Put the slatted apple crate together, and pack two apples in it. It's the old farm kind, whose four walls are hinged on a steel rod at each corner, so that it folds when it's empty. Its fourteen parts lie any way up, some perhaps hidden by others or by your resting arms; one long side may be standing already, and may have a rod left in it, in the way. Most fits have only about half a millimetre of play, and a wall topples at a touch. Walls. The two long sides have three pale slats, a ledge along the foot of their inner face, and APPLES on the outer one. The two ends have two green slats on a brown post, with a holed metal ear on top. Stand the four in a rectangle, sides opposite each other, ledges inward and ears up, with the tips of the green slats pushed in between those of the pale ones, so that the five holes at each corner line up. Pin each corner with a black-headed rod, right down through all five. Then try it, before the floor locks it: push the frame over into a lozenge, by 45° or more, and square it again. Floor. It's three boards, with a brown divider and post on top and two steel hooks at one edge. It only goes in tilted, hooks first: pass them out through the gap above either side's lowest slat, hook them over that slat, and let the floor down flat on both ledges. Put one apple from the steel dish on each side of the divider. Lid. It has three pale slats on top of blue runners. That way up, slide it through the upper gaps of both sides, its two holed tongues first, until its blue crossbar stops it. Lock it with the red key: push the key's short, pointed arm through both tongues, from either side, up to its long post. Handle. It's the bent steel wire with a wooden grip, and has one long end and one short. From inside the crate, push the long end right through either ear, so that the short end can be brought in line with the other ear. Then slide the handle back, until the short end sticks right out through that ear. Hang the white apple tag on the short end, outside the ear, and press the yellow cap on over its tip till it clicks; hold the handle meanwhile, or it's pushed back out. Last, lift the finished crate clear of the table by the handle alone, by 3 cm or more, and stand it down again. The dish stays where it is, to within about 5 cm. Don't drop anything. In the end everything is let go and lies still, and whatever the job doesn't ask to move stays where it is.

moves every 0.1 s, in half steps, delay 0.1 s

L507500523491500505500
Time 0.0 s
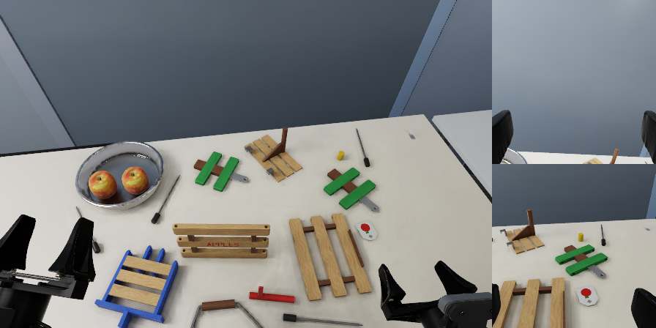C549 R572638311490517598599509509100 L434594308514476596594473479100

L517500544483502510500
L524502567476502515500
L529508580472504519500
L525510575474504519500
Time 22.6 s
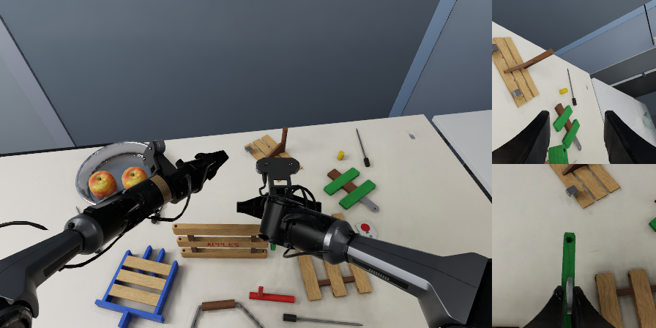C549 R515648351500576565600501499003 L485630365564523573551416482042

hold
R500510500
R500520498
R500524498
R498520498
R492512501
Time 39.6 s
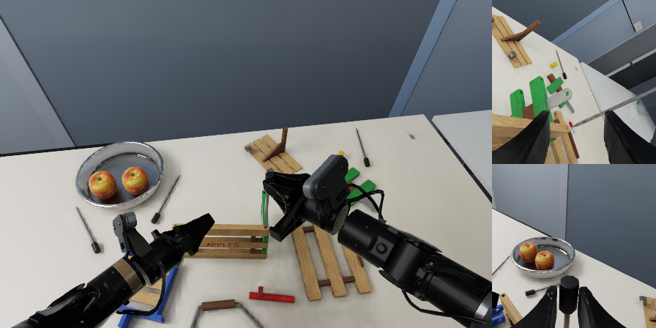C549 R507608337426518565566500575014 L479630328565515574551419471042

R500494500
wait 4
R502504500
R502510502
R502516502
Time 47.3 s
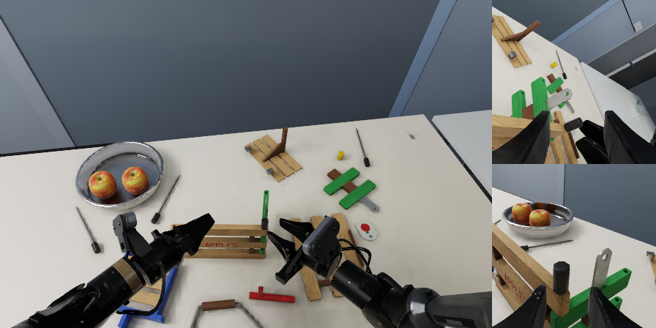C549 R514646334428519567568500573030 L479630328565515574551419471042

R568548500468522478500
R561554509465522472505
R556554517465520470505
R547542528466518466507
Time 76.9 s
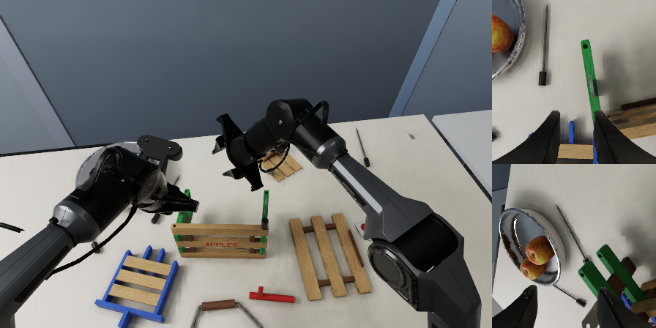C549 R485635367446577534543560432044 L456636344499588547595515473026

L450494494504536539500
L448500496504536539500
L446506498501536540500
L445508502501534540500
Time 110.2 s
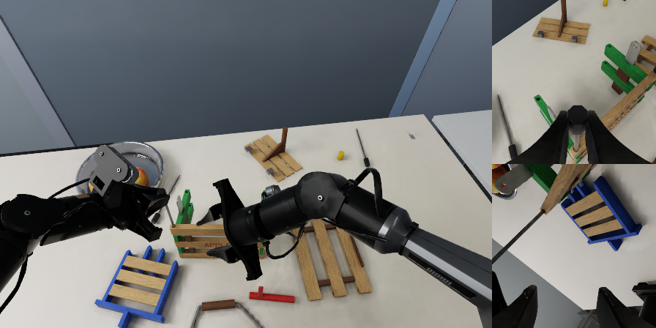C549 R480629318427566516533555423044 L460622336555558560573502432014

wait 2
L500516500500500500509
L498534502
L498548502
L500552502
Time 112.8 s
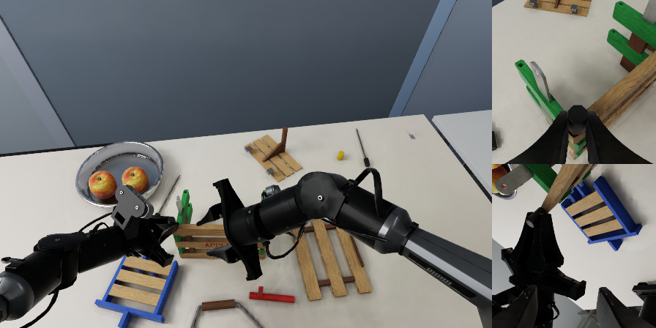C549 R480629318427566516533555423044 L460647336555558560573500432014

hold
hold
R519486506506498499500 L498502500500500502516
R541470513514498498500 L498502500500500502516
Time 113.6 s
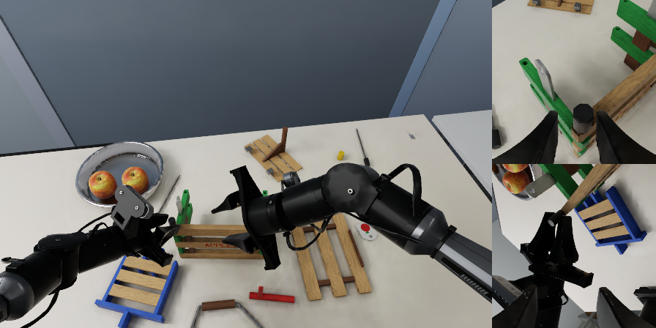C549 R488621321426563522533563429044 L460648337554559560574502433030

R573458514523496495500 L504498498
R571458514523496495500
R571456514525498495500 L493488489
R571454514525498495500 L484478480
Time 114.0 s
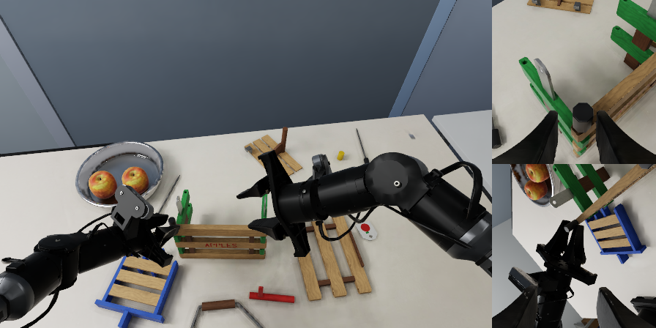C549 R500612323426561530534571439044 L460648336554559560574502432030

R567454514525498495500 L481472474
R577444517529502493500 L497454471508508501500
R588432520535504494500 L516440470515516506500
R588436524533508492500 L534432466517522508500
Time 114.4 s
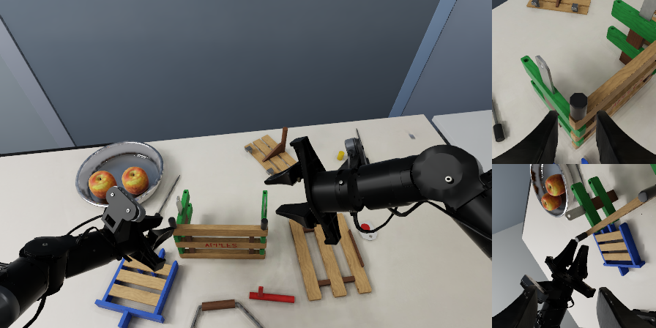C549 R511605326427557538534578447044 L458644333555558560572503431030

R582446526531510490500 L547430463519526508500
R574454525527510489500 L557426462519528506500
R552472518519508492500 L541444475516520504500
R529484509511502493500 L546452471510518501500
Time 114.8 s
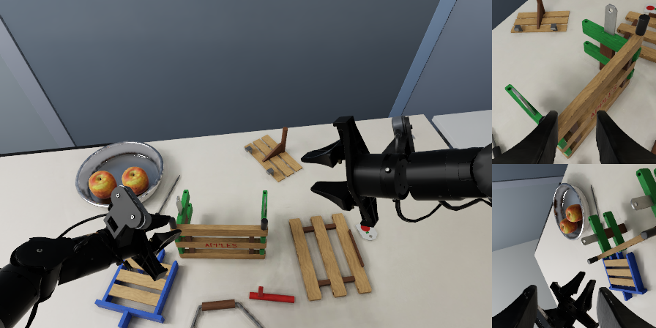C549 R523596330432553551534584458044 L464635327560556557562513423030

R512494503505500495500 L555454464508520501500
R506498503 L568450455508524501500
R505498505 L552456466508518501500
R506498503 L555464464502518500500
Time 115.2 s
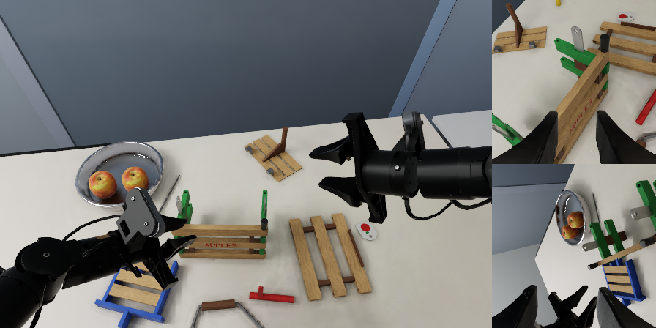C549 R525595330433552553535585460044 L473630322566555552552516416030

R504498502 L561468461498520498500
L572468452496522498500
L555474462498518498500
L555482462494516499496
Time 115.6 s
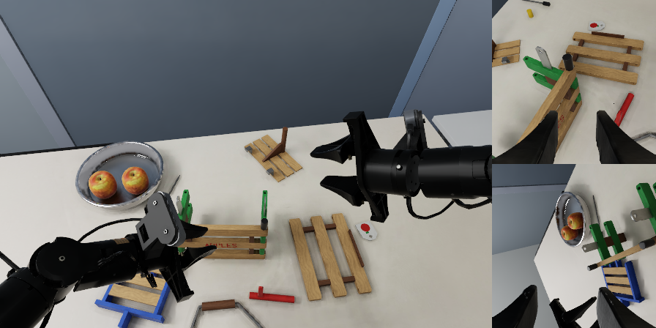C549 R526595330433552553536585461044 L483627315571556543543514411030

L561488459490518499500
L572490452488520501500
L557494462490514501500
L556500464488514501500
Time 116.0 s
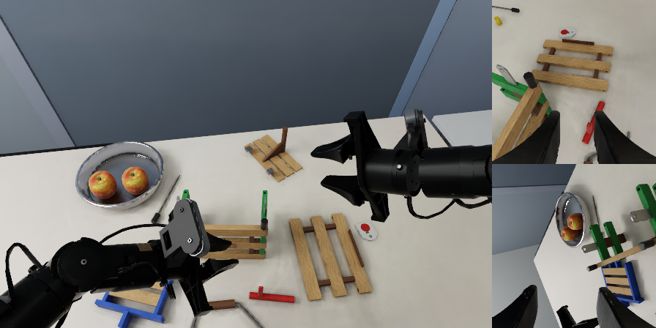C549 R526595330434552553536585461044 L493626308575558532533509406027

L561506461486514502500
L570508454481516504500
L555504464486512502500
L555510464485512504500
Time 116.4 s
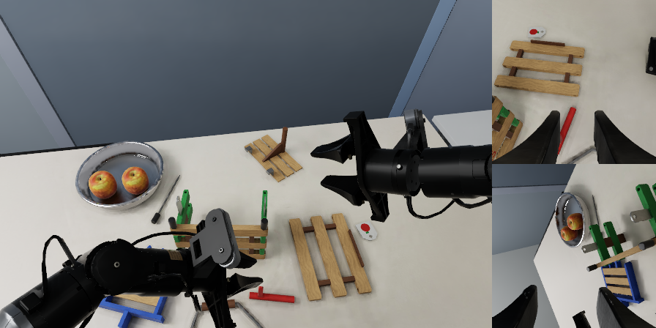C549 R526595330434553553536585461044 L503627301576562520525500403027

L561516461485512506500
L569520458483514508500
L552514466487510507500
L552520470489510509500
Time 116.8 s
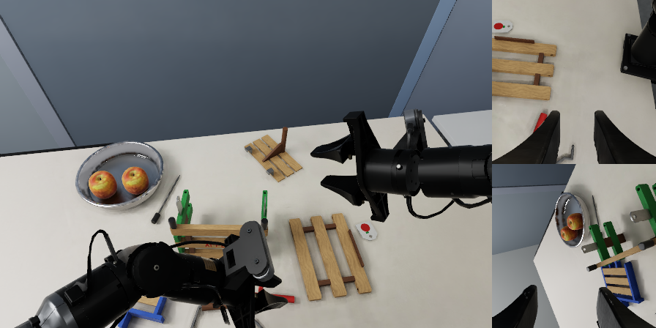C549 R526595330434553553536585461044 L512631294575566508518491402027

L558526468488510513500
L567534463486512515500
L552526472489508511500
L549532479490508513500
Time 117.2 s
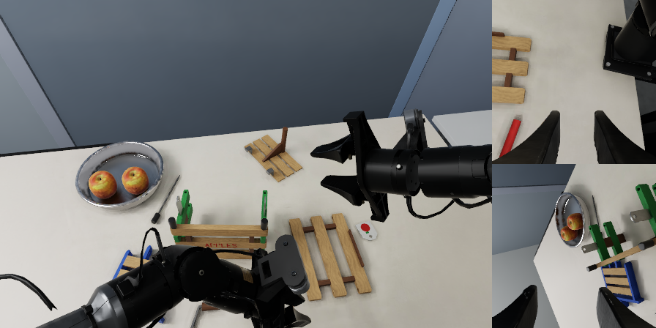C549 R526595330434553553536585461044 L521637288570572498512484402027

L554538486492508515500
L562548485494508517500
L548538487494506513500
L542542503498504514500
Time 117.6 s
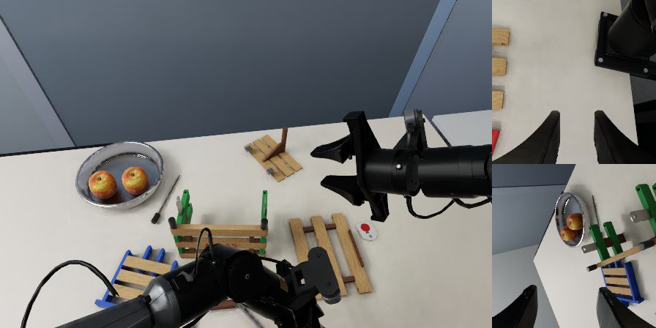C549 R526595330434553553536585461044 L530645285562578490510480402027

L545548515502504516500
L549556526504504519500
L536542518504502515500
L529542530507502513500
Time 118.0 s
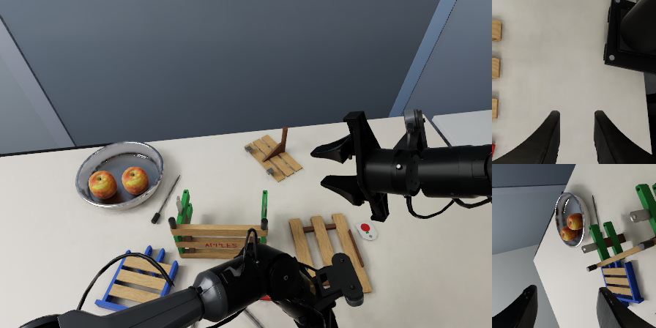C549 R526595330434553553536585461044 L536655288554583488509480402027

L525542545511500513500
L527548560513500514500
L519536546511500511500
L512532552511500509500
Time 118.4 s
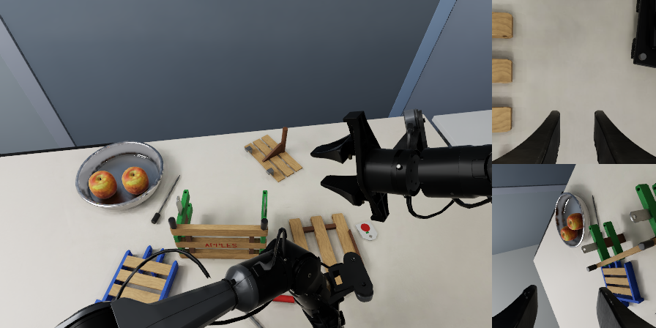C549 R526595330434553553536585461044 L540665294545589491510486402027

L507530563513500510500
L505530577515498510500
L500524566513498508500
L497518560513496506500
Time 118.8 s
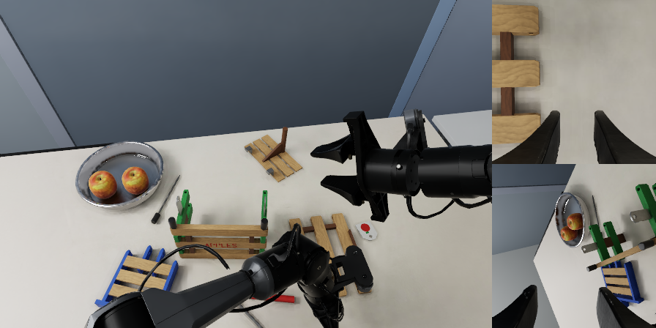C549 R526595330434553553536585461044 L541671302540591496510491401027

L496510552511498505500
L498506550510498503500
L497504546510498503500
L497502540508498501500
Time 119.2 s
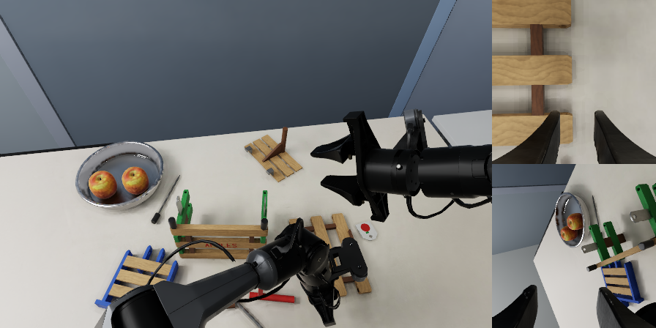C549 R526595330434553553536585461044 L540675310537593500510496401027

L498500532508498501500
L501496528506498501500
L501496526506498501500
L501496526506498501500
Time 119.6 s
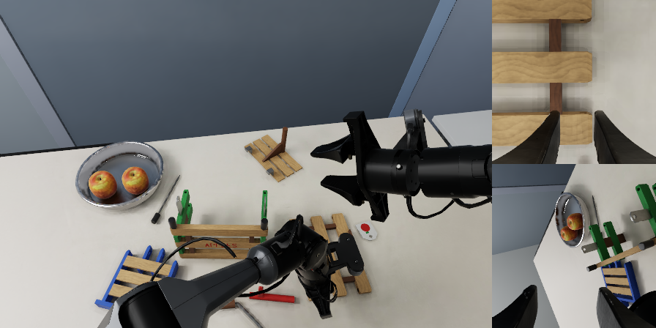C549 R526595330434553553536585461044 L539676313535594502511498401027

L499496526506498501500
L499494522506498499500
L502492518
L502490514
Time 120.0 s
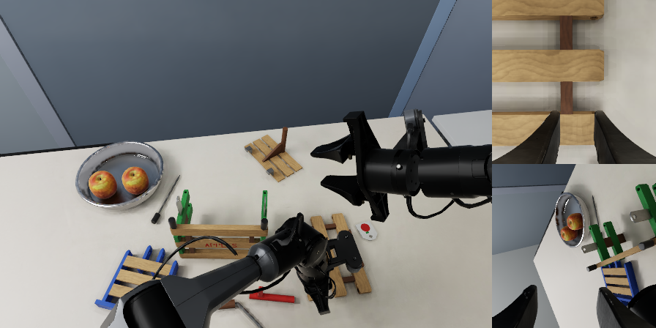C549 R526595330434553553536585461044 L539677315534594504511500401027

L505490513
L505490513
L505490513
L505490511
L505492509
L503494506
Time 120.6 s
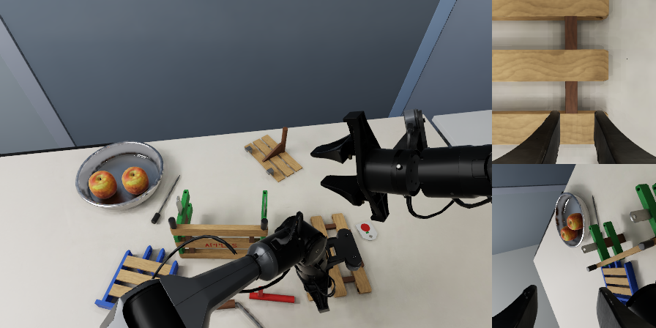C549 R526595330434553553536585461044 L539677317534594505511501401027

L504496504
hold
hold
hold
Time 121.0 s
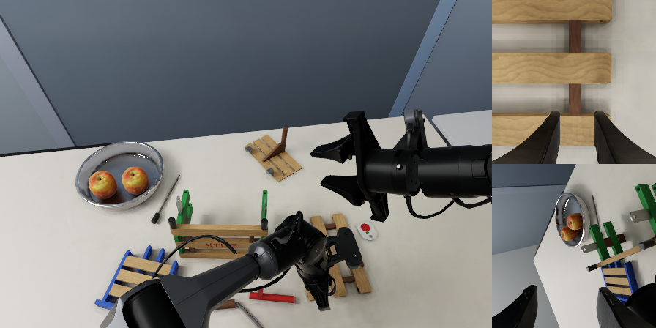C549 R526595330434553553536585461044 L539676317535594505512501401027

hold
L506514501
L510526503
L510530503
L508530501
L508526499
L510522497
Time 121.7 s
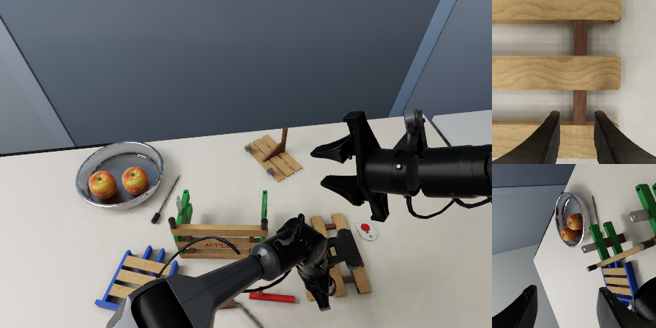C549 R526595330434553553536585461044 L540680318535594506512502401027

L509516495
L509516495
L509516493
L511518493
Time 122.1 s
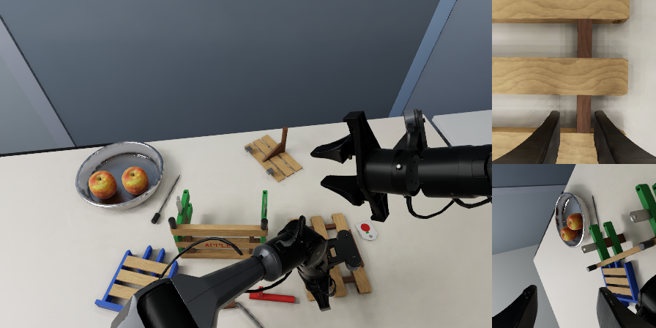C549 R526595330434553553536585461044 L541683319535594506513502401027

L509516493
L507512493
L505506493
L505506491
